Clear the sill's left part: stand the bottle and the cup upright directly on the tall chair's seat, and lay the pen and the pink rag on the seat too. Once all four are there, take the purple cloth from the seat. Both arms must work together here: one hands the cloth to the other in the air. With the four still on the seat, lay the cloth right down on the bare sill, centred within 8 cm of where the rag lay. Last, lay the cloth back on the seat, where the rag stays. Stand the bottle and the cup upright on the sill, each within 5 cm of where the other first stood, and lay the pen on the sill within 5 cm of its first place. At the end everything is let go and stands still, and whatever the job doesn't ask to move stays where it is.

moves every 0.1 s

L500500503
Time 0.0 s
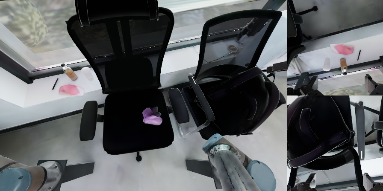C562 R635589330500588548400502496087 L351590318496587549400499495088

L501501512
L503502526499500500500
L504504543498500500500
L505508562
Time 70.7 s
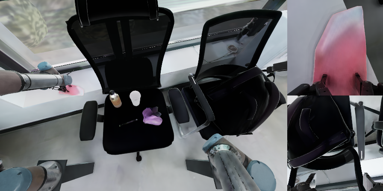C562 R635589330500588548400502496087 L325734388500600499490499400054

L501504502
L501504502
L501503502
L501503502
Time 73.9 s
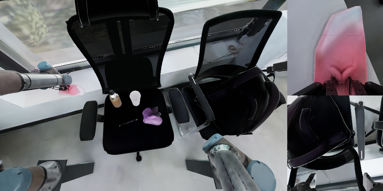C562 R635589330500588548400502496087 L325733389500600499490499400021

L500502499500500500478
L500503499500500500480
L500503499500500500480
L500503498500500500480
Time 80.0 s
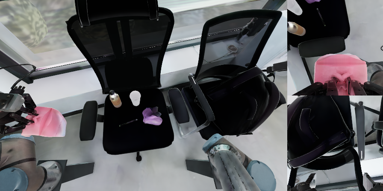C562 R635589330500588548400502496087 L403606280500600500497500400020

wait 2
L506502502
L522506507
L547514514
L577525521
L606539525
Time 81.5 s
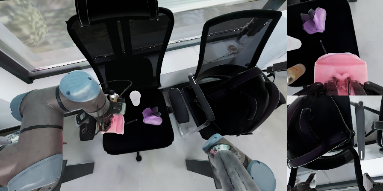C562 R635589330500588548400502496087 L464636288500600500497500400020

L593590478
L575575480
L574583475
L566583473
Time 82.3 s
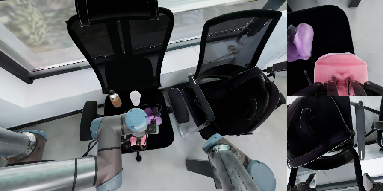C562 R635589330500588548400502496087 L498673278500600500498500400020

L510514494
L505507497
L503503498
L502502498
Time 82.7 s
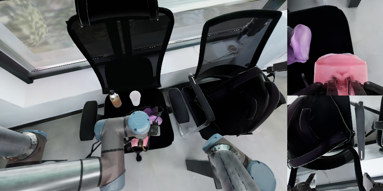C562 R635589330500588548400502496087 L499676277500600500498500400020

hold
hold
hold
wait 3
L494508501
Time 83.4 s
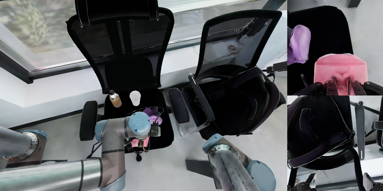C562 R635589330500588548400502496087 L500676277500600500498500400020

L480530502
L461556503
L441577504
L430583503
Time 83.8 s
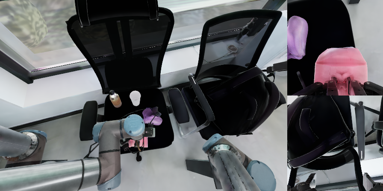C562 R635589330500588548400502496087 L493687277500600500498500400020

L434572501
L450550500
L467530500
L481516500
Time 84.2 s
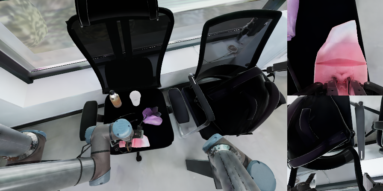C562 R635589330500588548400502496087 L480700277500600500498500400020

L490508500
L494504500
L497502500
hold
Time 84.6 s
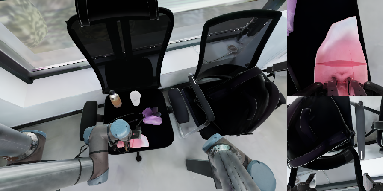C562 R635589330500588548400502496087 L478702277500600500498500400020

hold
hold
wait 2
L502499500
hold
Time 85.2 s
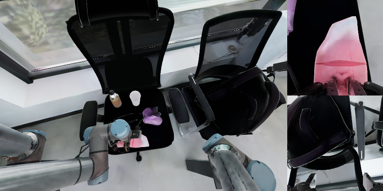C562 R635589330500588548400502496087 L478702277500600500498500400020

hold
hold
hold
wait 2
L499500500500500500527
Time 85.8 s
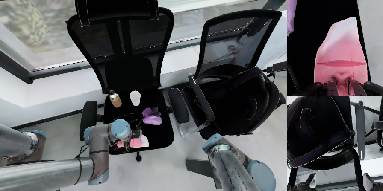C562 R635589330500588548400502496087 L478702277500600500498500400020

L499500500500500500527
L499500500500500500527
L499500500500500500527
L500500500500500500520
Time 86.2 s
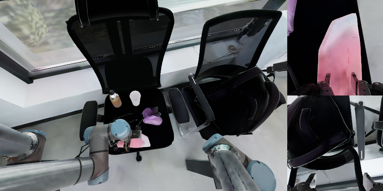C562 R635589330500588548400502496087 L478702277500600500498500400044

hold
L499485501501502499500
L498471503503504497500
L495458505508509493500
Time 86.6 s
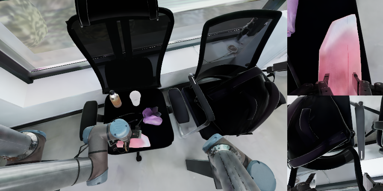C562 R635589330500588548400502496087 L478699278501600501496501400046

L493450508512514490500
L492447510515518487500
L491446511517520485500
L491447511518521483500
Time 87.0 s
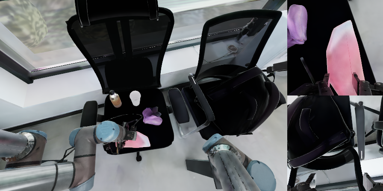C562 R635589330500588548400502496087 L476687280512599511484513402046

L491447511519522483500
L491448511519522482500
L491449511519522483500
L491450511519522483500
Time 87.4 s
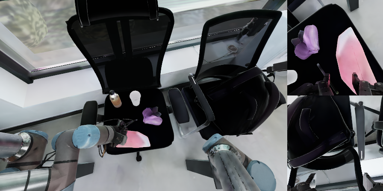C562 R635589330500588548400502496087 L474674282529593523470531410046

L491451510519522483500
L491451510519522482500
L491451510519522482500
L491452510520522482500
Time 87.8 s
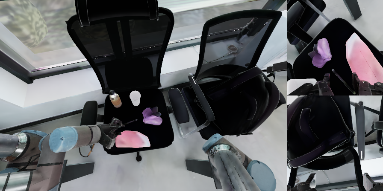C562 R635589330500588548400502496087 L472663285547583529460550423046

L491452510520522482500
L491451510520522483500
L491451510520521483500
L491451509519522483540
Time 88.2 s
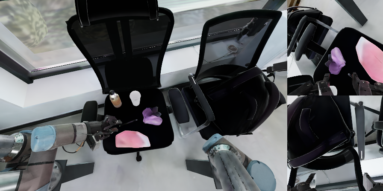C562 R635589330500588548400502496087 L470651287564570532456567440046

L490450509519522483540
L490450509519522482540
L490449509520522482540
L490448509520522482528
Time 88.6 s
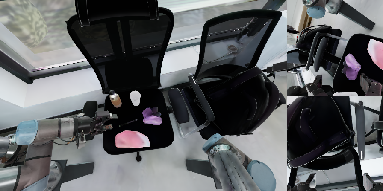C562 R635589330500588548400502496087 L468639289579555528458581460081

L489448510520521482513
L489447510520521483500
L489445510520521482500
L490448509518520484500
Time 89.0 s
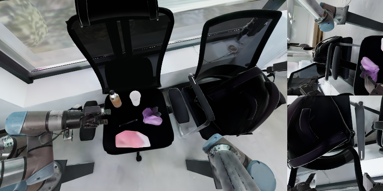C562 R635589330500588548400502496087 L466627291590538520465592481087

L490452509517518485500
L493465507512513489500
L495476505508509493500
L497487503505505496500
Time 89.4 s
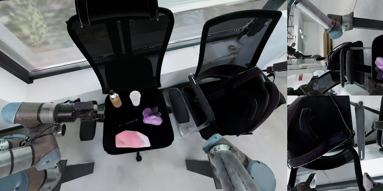C562 R635589330500588548400502496087 L464618293595527512473596495087

L499493502502502498500
L500496501
L500498501
hold
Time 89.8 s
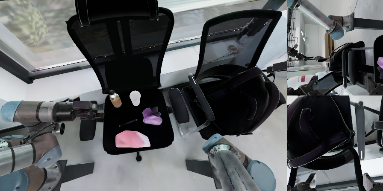C562 R635589330500588548400502496087 L464616293596526511474597497087

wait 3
R498502501
R493506505499498501500
R483513510497496502500
R471522516494493504500
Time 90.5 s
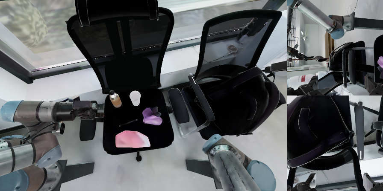C562 R633590331499588547400502495087 L464616294596526512474597497087

R457532522492491505500
R442542526490489505500
R427552527487486505500
R412560526486484504500
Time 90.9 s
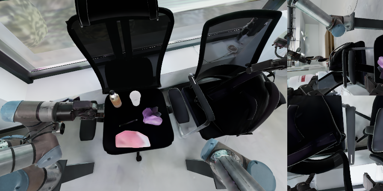C562 R621599336491591540401497486087 L464616293596526512474597497087

R398568521484483503500
R385575513483482501500
R408559506487486500500
R401563497486485498500
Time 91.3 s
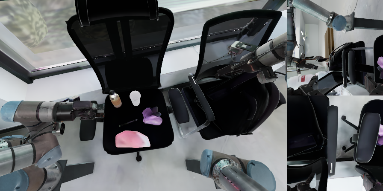C562 R597615341485595526404492473087 L464616293596526512474597497087

R395566486486484496500
R416553486489487496500
R406559476489486495500
R402564466490485493500
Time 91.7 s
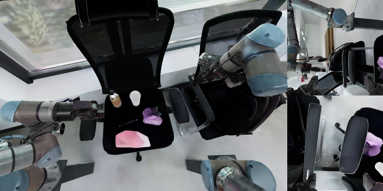C562 R574629337486598514408492463087 L464616293596526511474597497087

R394570454490484492500
R416556460492487493500
R419557453493487492500
R424555448494487492500
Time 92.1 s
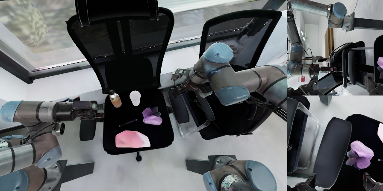C562 R552644327491599506412494453087 L464616293596526511474597497087

R427555443494487491500
R434552443495488491500
R446544448496490492500
R461533459498493494500
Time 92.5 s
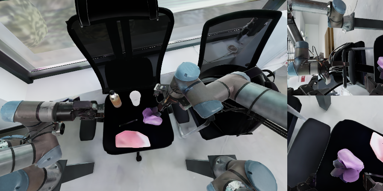C562 R536656314497600501417498444087 L464616293596526511474597497087

R475522473499495496500
R486513484499497498500
R493507491
R497504496
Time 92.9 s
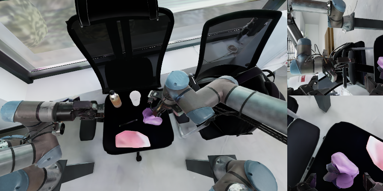C562 R531660309500600500419500442087 L464616293596526511474597497087

R498502498
R499501499
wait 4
R497508504
R488531512
